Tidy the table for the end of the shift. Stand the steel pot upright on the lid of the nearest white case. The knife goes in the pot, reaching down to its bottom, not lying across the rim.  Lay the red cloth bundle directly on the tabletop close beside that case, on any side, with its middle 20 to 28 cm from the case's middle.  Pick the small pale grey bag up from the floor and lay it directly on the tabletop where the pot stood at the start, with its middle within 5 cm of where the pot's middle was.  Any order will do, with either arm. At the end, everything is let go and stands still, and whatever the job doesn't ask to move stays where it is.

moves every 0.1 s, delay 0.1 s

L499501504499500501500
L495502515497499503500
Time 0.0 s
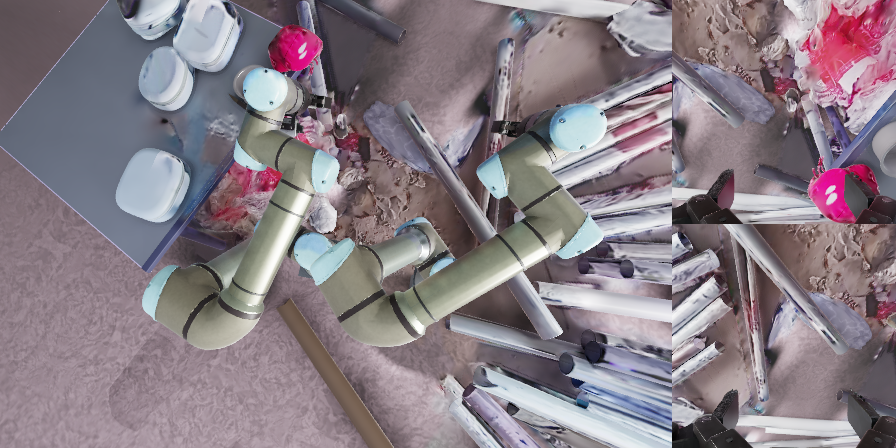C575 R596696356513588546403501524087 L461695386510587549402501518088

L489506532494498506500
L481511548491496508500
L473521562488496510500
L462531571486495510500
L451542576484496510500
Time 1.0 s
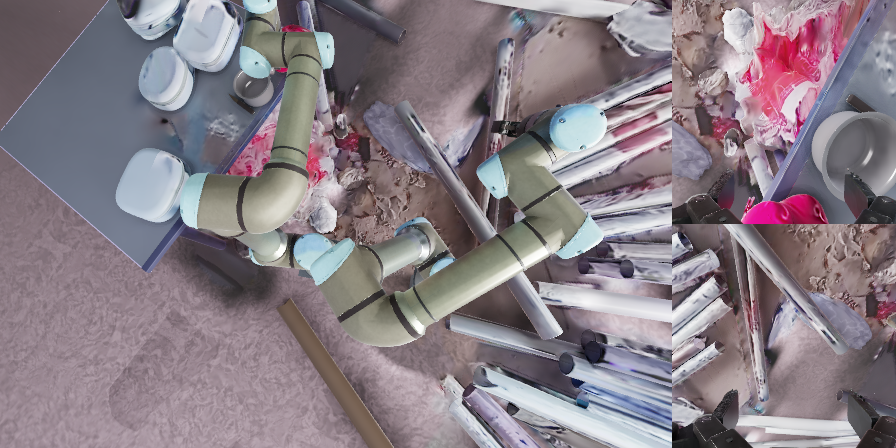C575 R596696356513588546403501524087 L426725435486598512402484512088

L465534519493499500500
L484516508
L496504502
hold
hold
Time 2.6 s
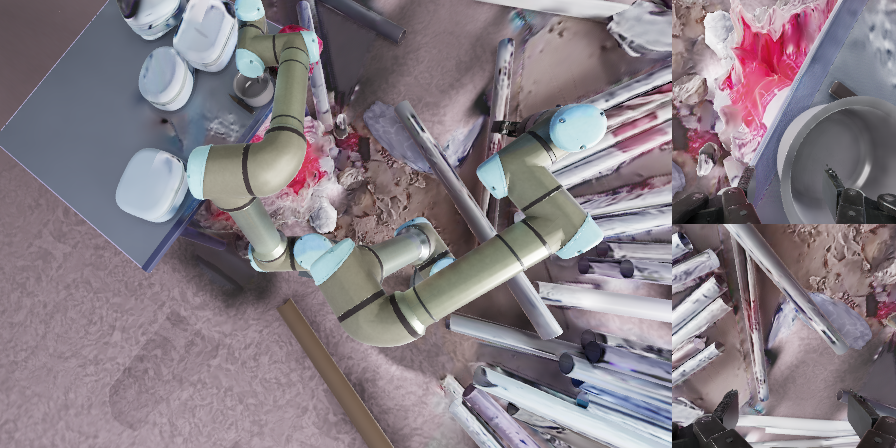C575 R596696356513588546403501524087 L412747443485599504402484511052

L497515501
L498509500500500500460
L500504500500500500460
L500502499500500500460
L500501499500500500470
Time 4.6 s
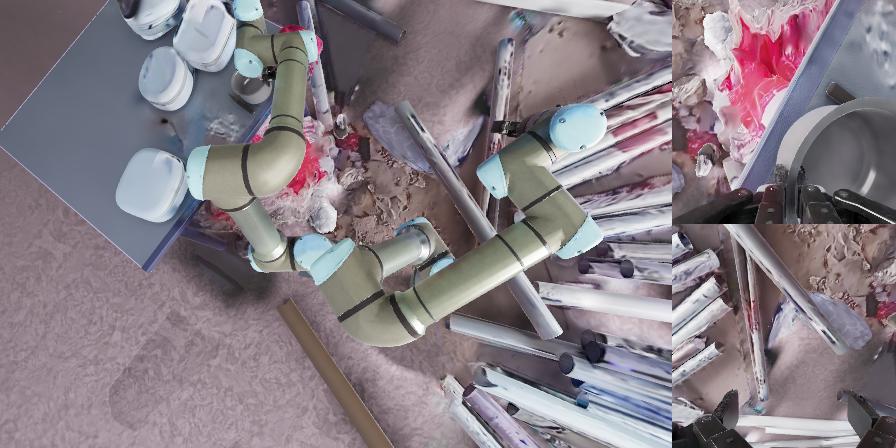C575 R596696356513588546403501524087 L411745443485599504402484511009

L499484501
L499484501
L499483501
L499481501
L499481501
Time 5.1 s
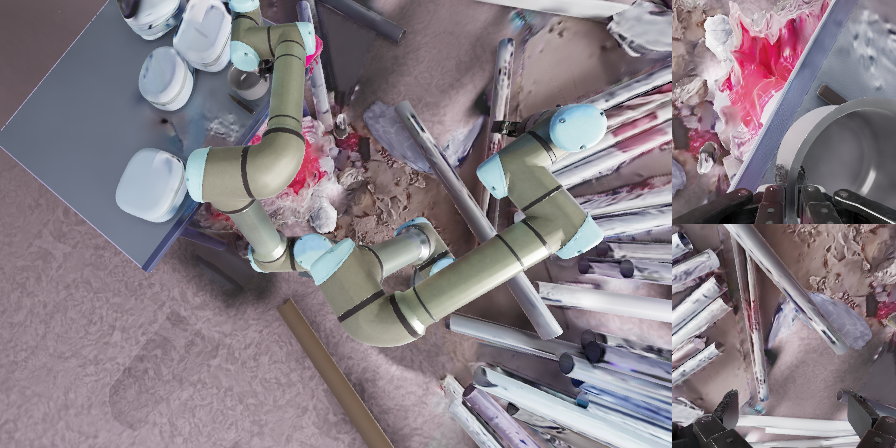C575 R596696356513588546403501524087 L411738443485599504402484511009

L499481500
L498481500
L499481500
L499484501
L500490501
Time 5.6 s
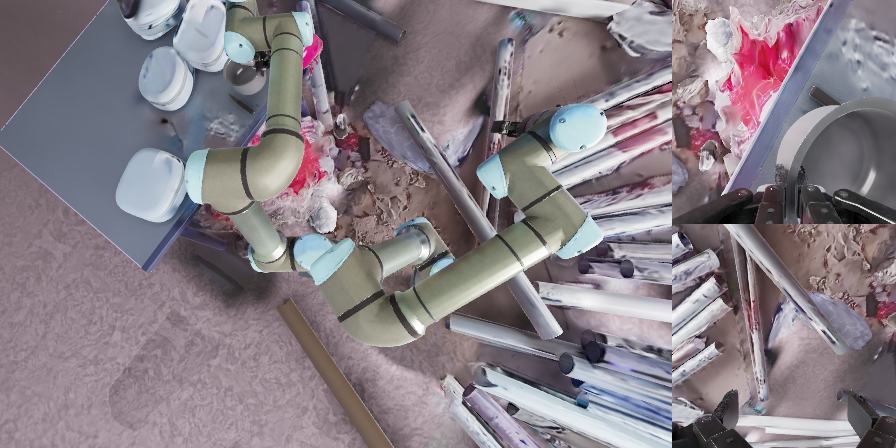C575 R596696356513588546403501524087 L410731443485599504402484511009

L500495501
L500498501
L500498501
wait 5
L491500497500499500491
L468500490499494500491
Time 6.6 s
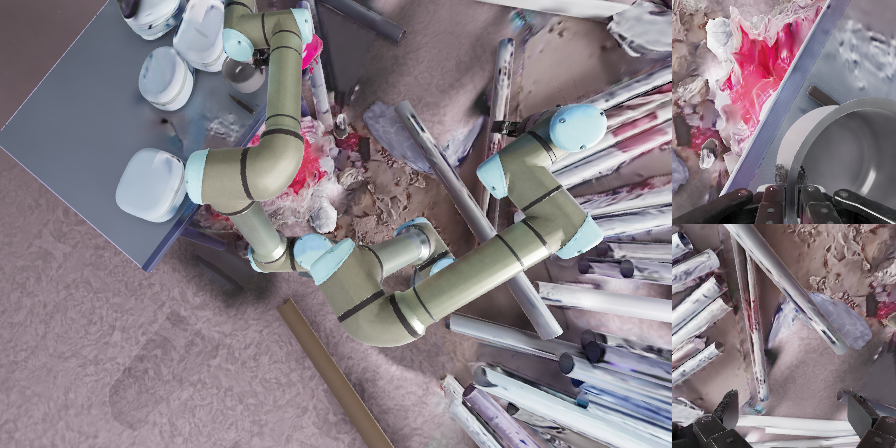C575 R596696356513588546403501524087 L410729443485599504402484511009

L435500477499487500491
L405500461498480500491
L383502443498475500491
L371501425498471500491
L415502446499480500491
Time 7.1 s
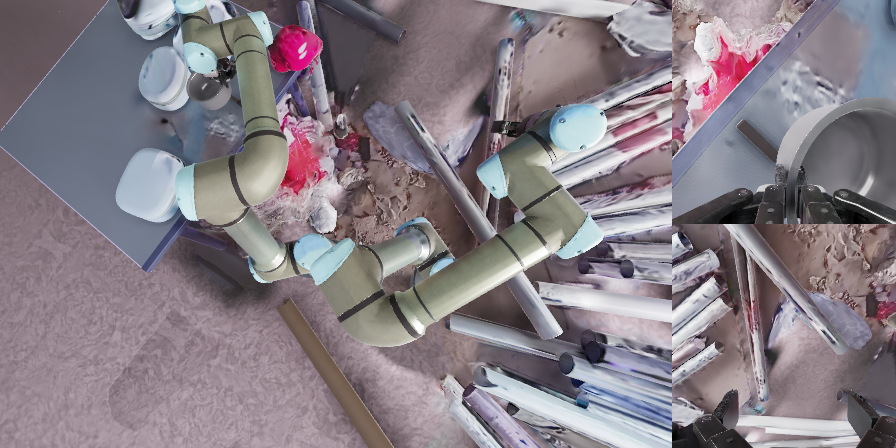C575 R596696356513588546403501524087 L380728431484599500402484490009

L417502436499480500491
L414502421498478499491
L422502428498480499491
L433501427498480499491
L439502422499480499491
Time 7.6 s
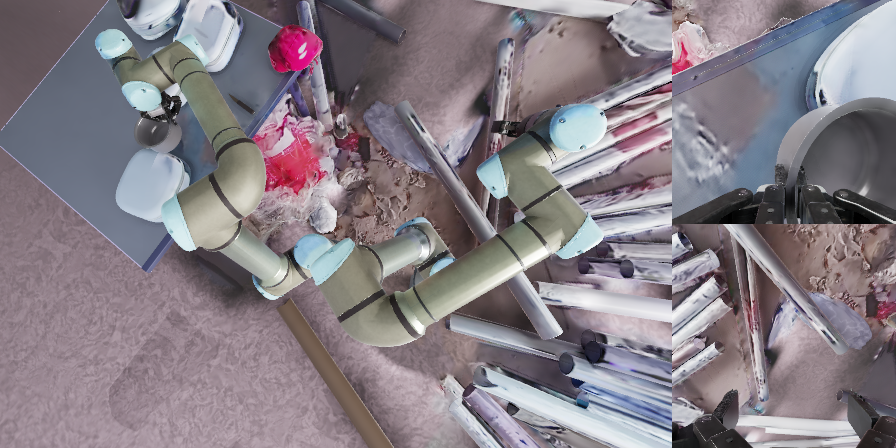C575 R596696356513588546403501524087 L336728396487599492412484455009

L426502397498475499491
L448502418499482499491
L469502447499488500491
L487502476500495500491
L497502494
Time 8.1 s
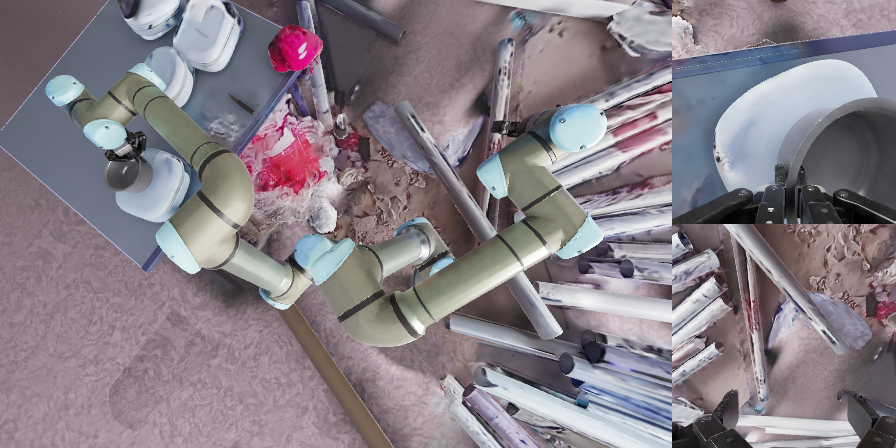C575 R596696356513588546403501524087 L314728363490599488427484433009

hold
hold
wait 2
L500509501
L499524504
L499531505
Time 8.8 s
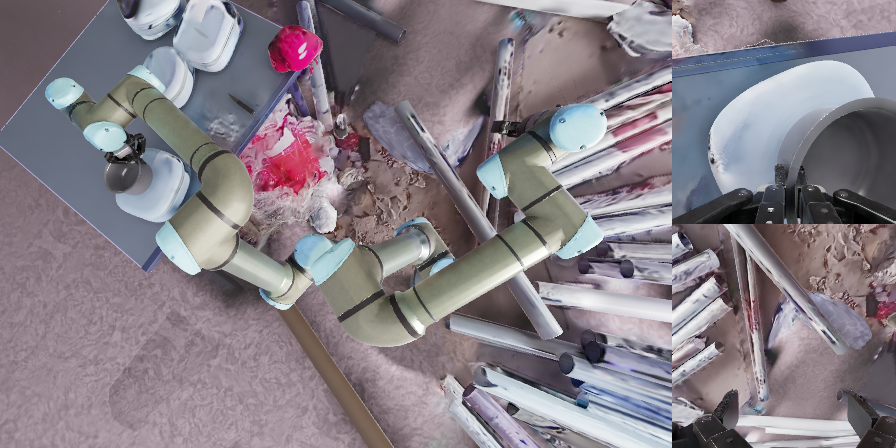C575 R596696356513588546403501524087 L313730362490599488428484433009

L499523504
L501508503
L501502502
L501502502
L501502502
L501502502
L501501502
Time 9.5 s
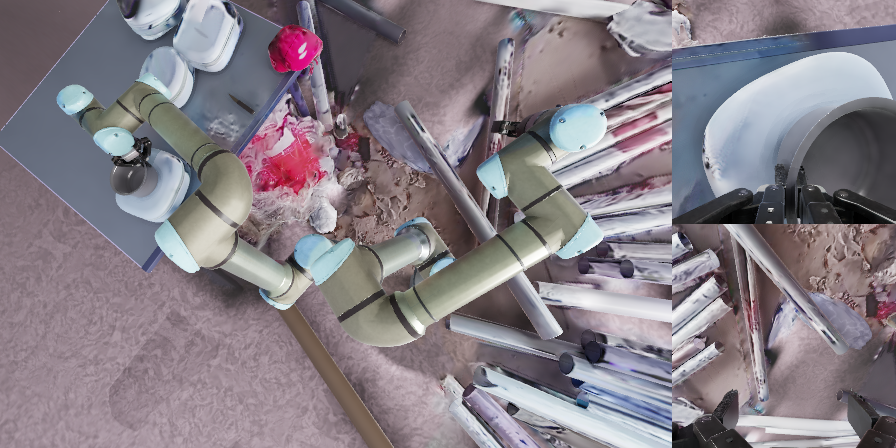C575 R596696356513588546403501524087 L313736363490599488428484433009

hold
hold
hold
hold
L500500500499500500540
L500500501499500499540
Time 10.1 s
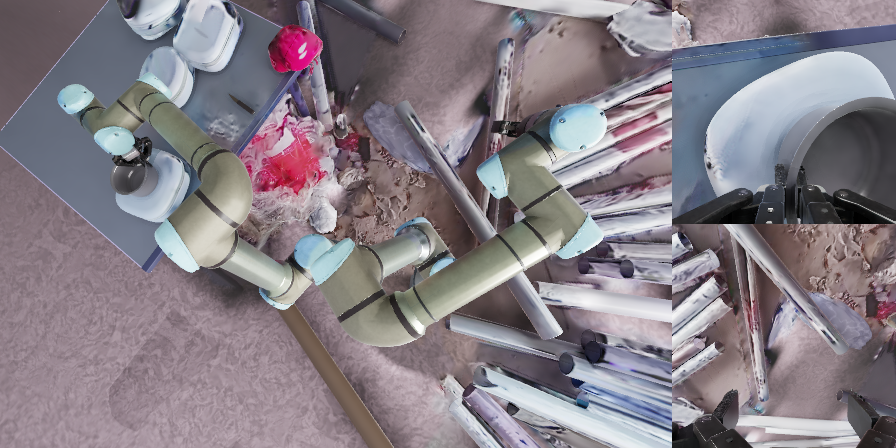C575 R596696356513588546403501524087 L313737364490599487428484433009

L499494500499500500540
L498488500500499500529
L499484499500499500517
L499482499
L499483498
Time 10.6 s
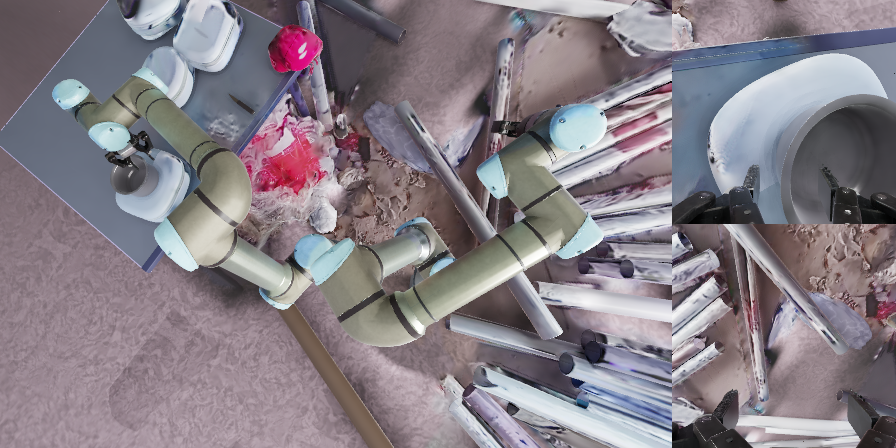C575 R596696356513588546403501524087 L313733364491599487428484432050

L498483498
L498483498
L498483498
L498487498
L499493498
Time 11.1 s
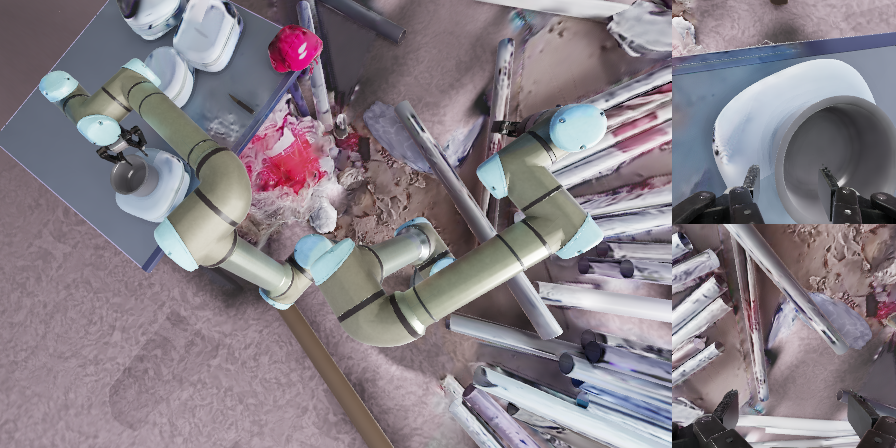C575 R596696356513588546403501524087 L312725364491599487428484432050

L499499498
L499500498
L499500498
L499500498
hold
hold
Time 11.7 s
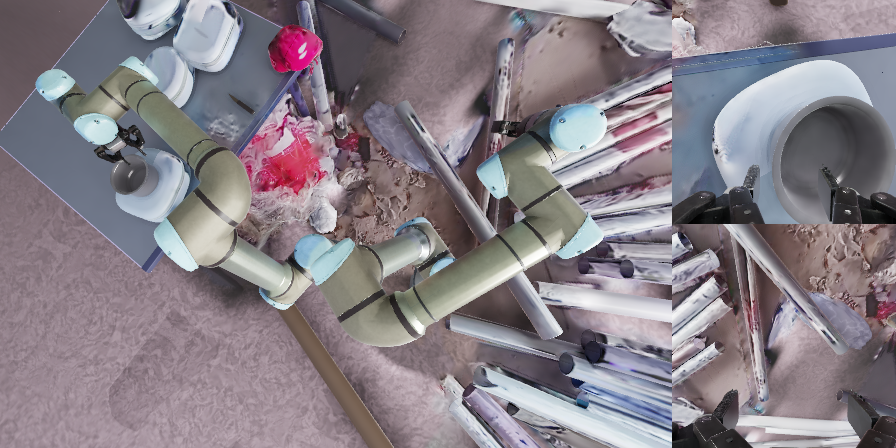C575 R596696356513588546403501524087 L312724364491599487428484432050

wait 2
L504502507
L515507527502499501500
L533514555505498502500
L554521580508497503500
L573524594509497503500
L590528600510496502500
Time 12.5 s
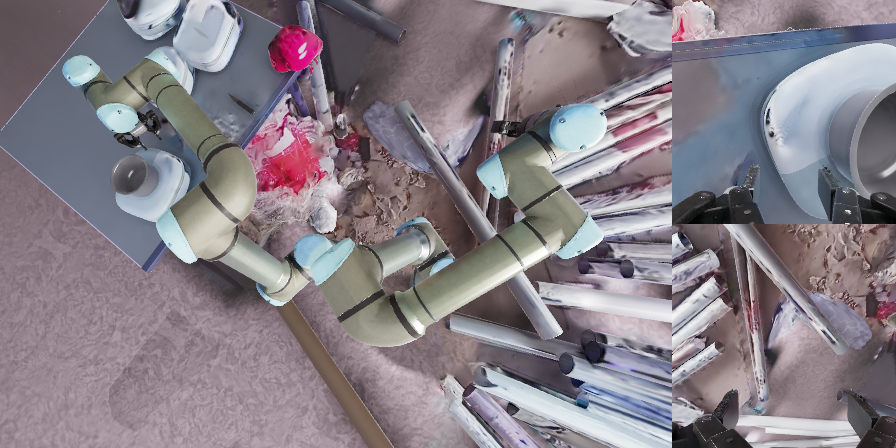C575 R596696356513588546403501524087 L324730384489599492430487429050

L602529597511496500500
L608529587511495498500
L607526572510496497500
L598522555509496497500
L580517538507498497500
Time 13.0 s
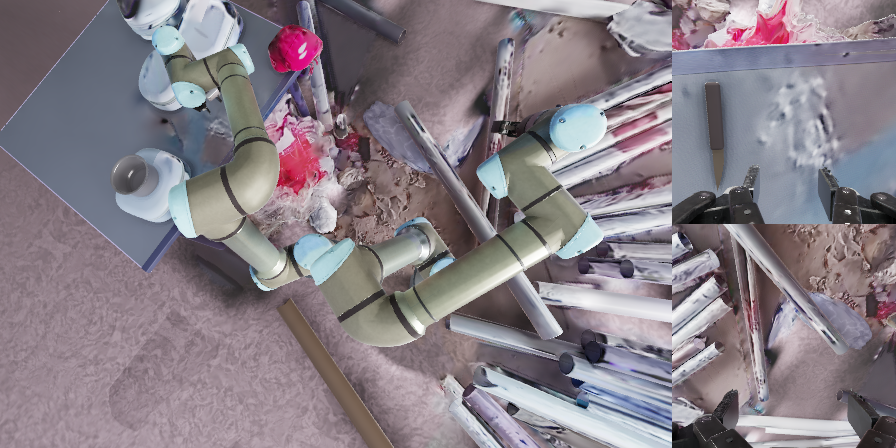C575 R596696356513588546403501524087 L369743423490599507436499424050

L552510523504498498500
L525504510
L508500503
hold
hold
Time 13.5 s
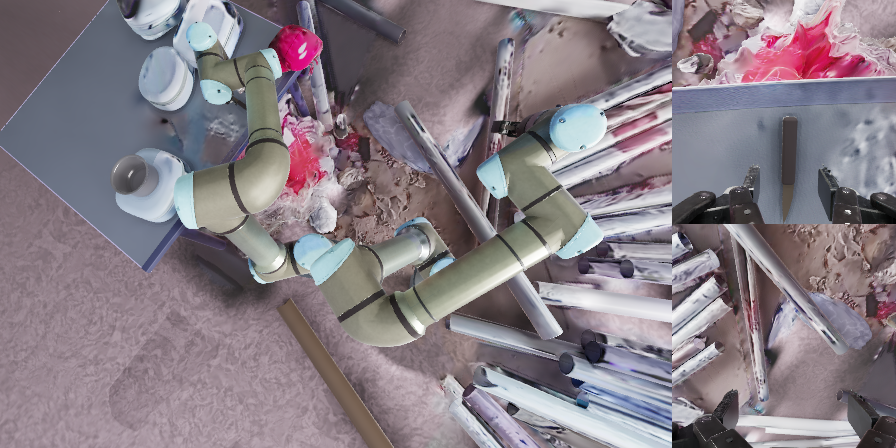C575 R596696356513588546403501524087 L386746431492599512437504422050

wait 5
L499506500501501500484
L499512500501501500484
L498517499500501499485
L498517499
L497519499
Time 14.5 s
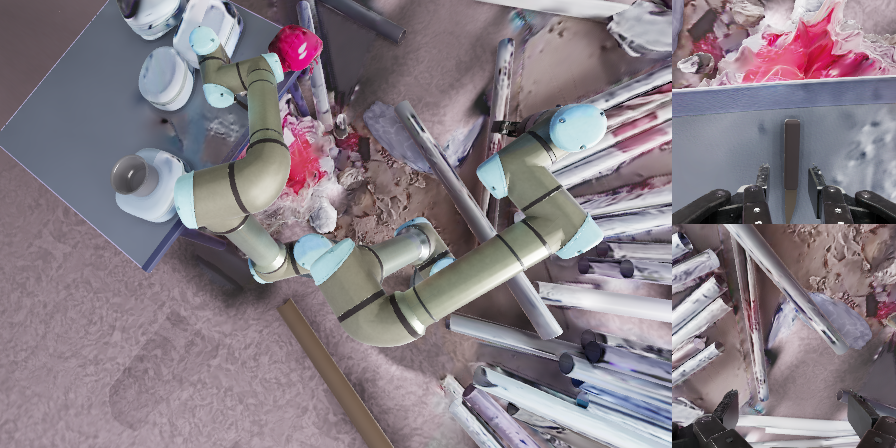C575 R596696356513588546403501524087 L386750431492599513437505423034

L498519499
L497516499
L498515499
L499514500
L500516500
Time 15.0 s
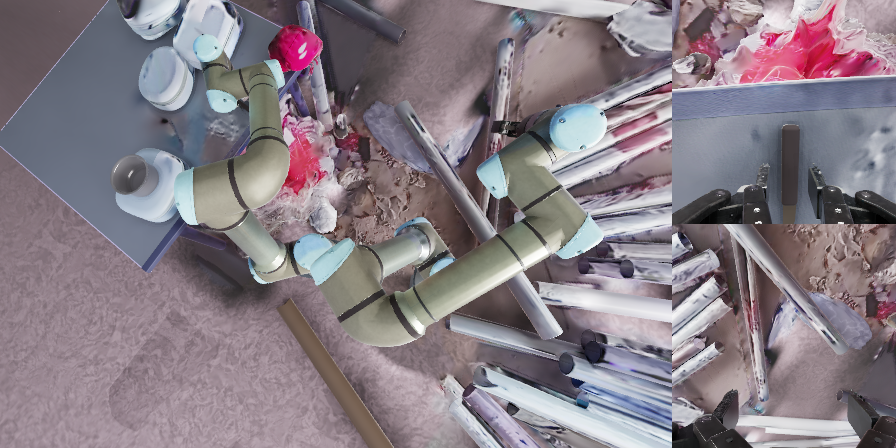C575 R596696356513588546403501524087 L386757431492599513437505423034

L500514500
L500510499
L500508500
L500508500
L500507500501500500465
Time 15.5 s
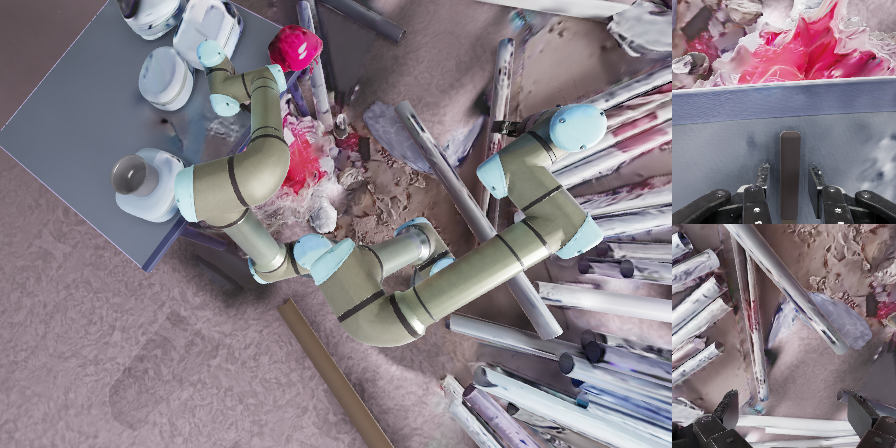C575 R596696356513588546403501524087 L386761431492599512437505423034

L500504499500500500465
L500501500500500500467
L500500500500500500483
L500500501500500500484
L500501500500500500484
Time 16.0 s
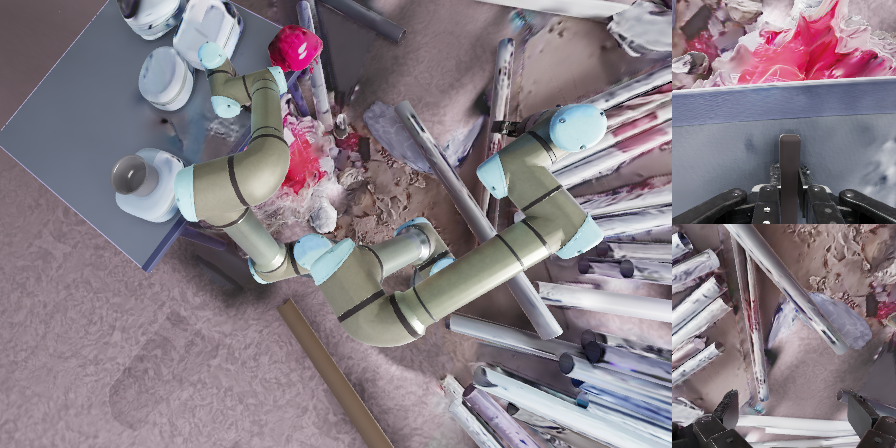C575 R596696356513588546403501524087 L386762431492599513437505423016

L500500500500500500484
hold
hold
hold
hold
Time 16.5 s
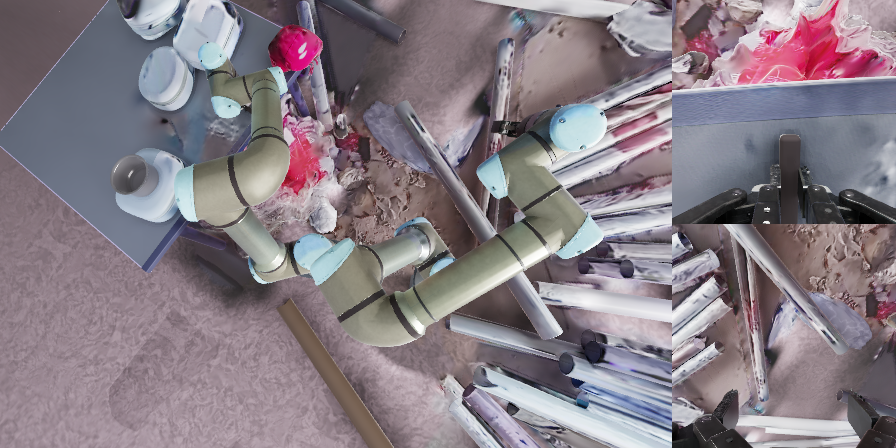C575 R596696356513588546403501524087 L386762431492599513437505423016

L500494500
L500488500
L499482500
L499481500
L498481500
L498487500
L498493500
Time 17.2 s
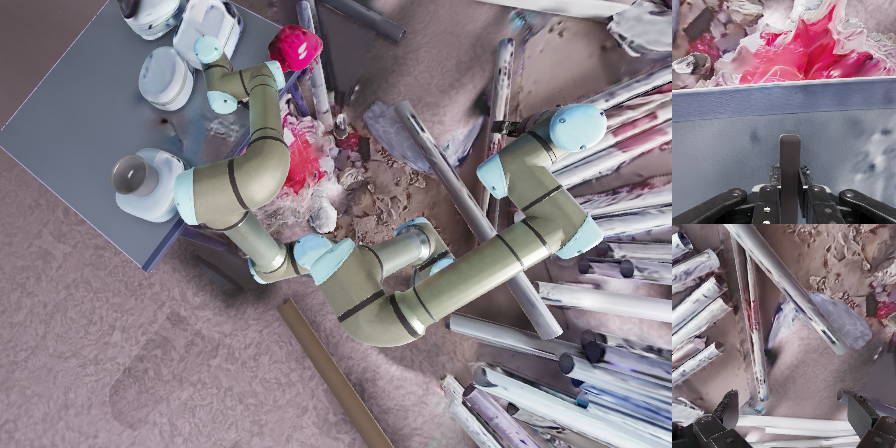C575 R596696356513588546403501524087 L386757431492599513437505423016

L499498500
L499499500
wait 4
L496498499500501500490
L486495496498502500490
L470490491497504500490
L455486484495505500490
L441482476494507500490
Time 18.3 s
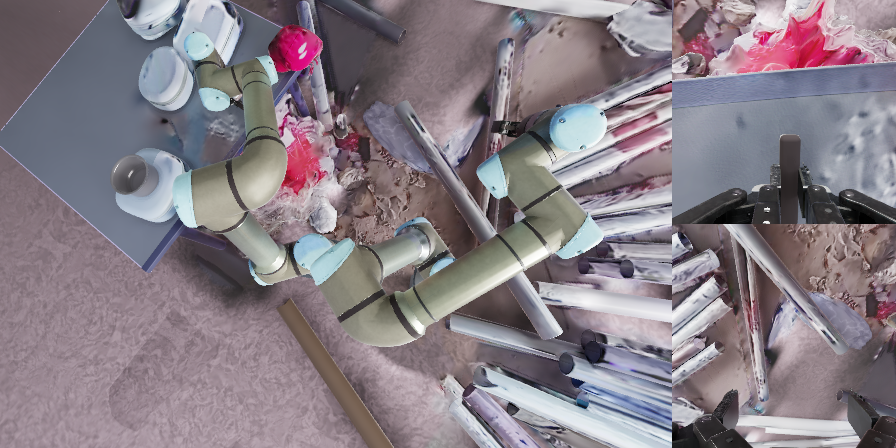C575 R596696356513588546403501524087 L379752429492599511434503425016

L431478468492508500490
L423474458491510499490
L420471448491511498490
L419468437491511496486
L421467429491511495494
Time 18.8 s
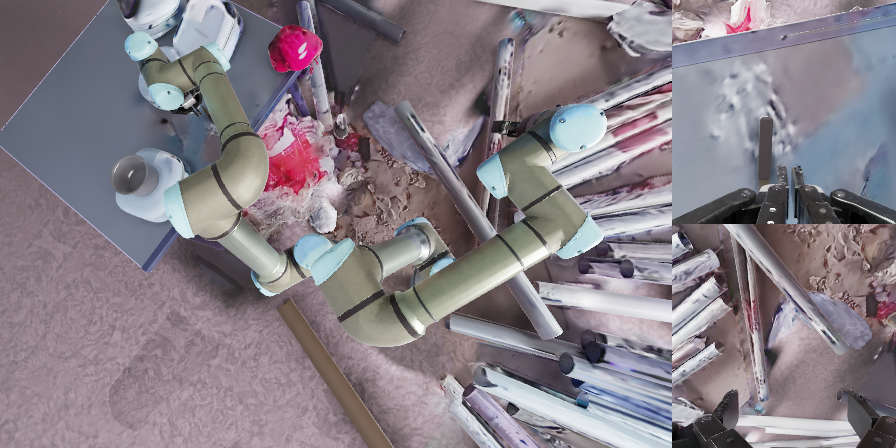C575 R596696356513588546403501524087 L347740411495600500424496435003

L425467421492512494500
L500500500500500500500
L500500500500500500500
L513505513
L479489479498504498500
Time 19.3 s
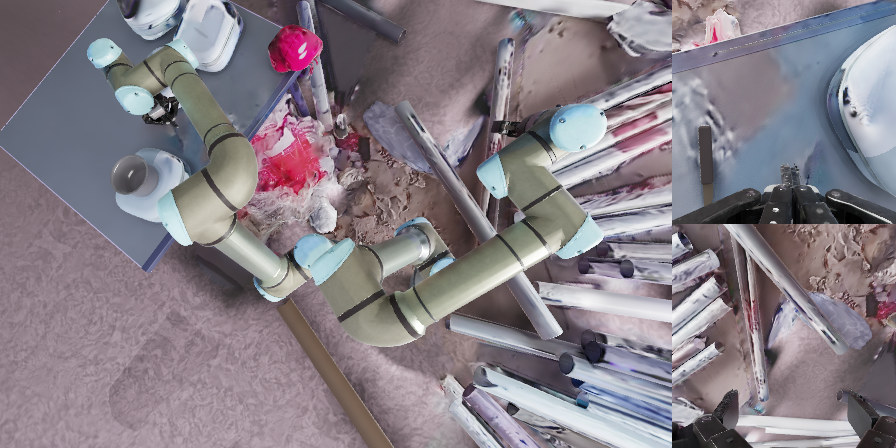C575 R596696356513588546403501524087 L332733397498600495419495441000

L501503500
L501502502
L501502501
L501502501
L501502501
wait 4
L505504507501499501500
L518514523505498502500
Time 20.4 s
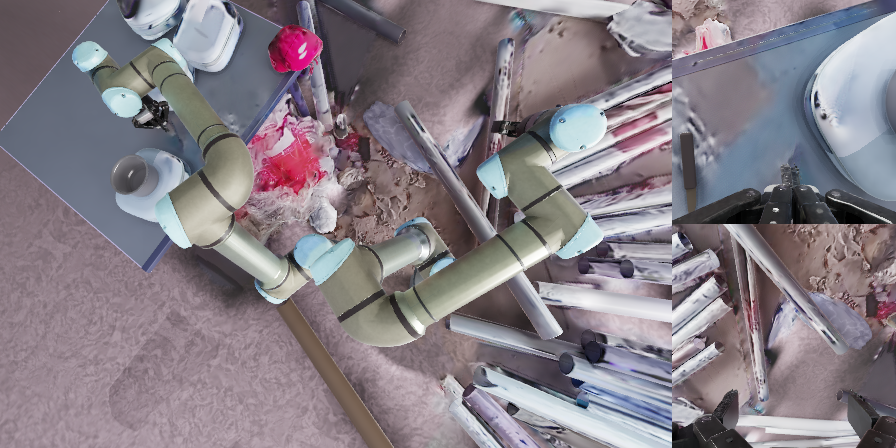C575 R596696356513588546403501524087 L329732394499600494418495443000

L536525543509496503500
L552532554513496503500
L559533554514496502500
L556529544513496501500
L540518529509497500500
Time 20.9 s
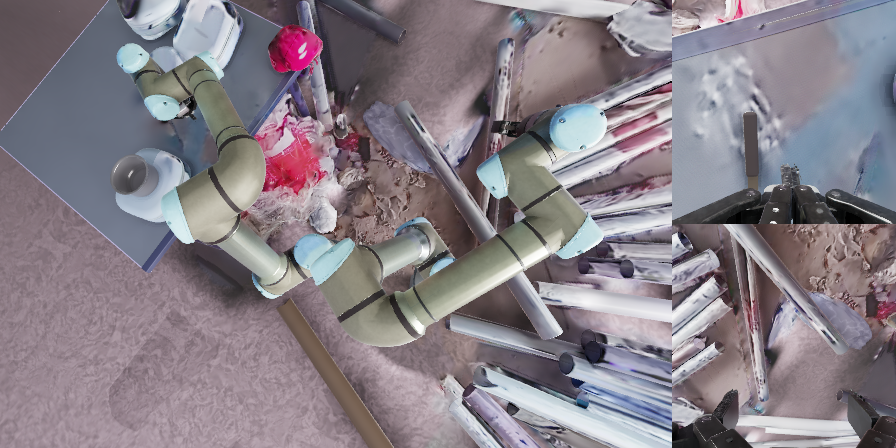C575 R596696356513588546403501524087 L348745413495599509421502438000

L520507513504498500500
L505500503
L500498500
L499498499
L499498499
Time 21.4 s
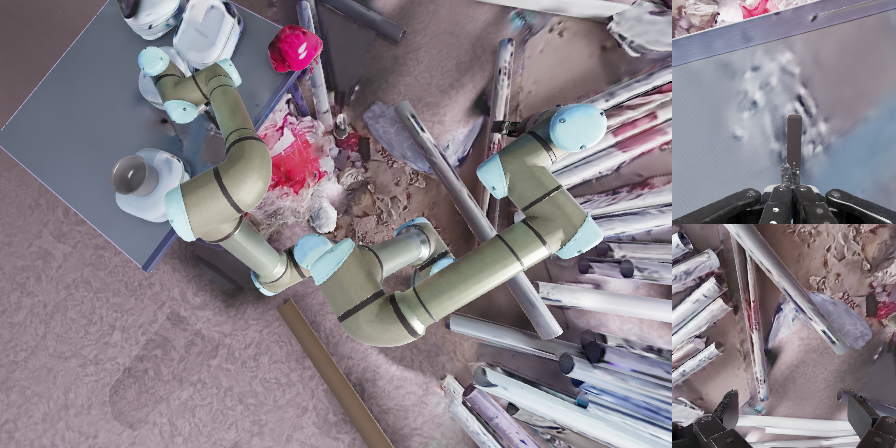C575 R596696356513588546403501524087 L355749419495599514423505437000

L499498499
hold
hold
hold
L499506499500500500539
L499512498500500501539
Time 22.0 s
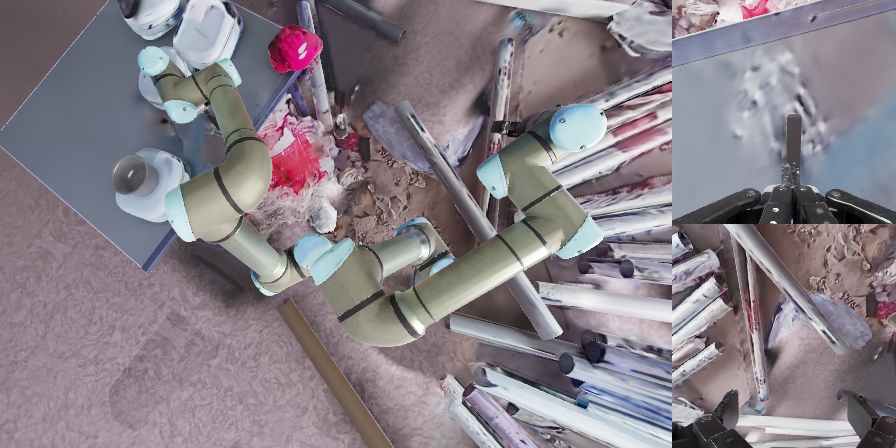C575 R596696356513588546403501524087 L355748419495599515423505437001

L498517498500500501538
L498518497500501500525
L499518498500501500513
L498519497
L498518498
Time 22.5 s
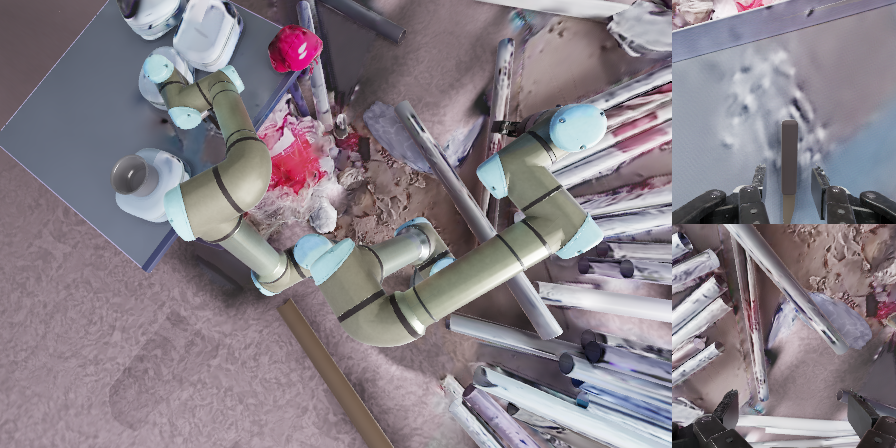C575 R596696356513588546403501524087 L354755417494599515422505437040

L499517499
L500516500
L501515500
L501514500
L501509500
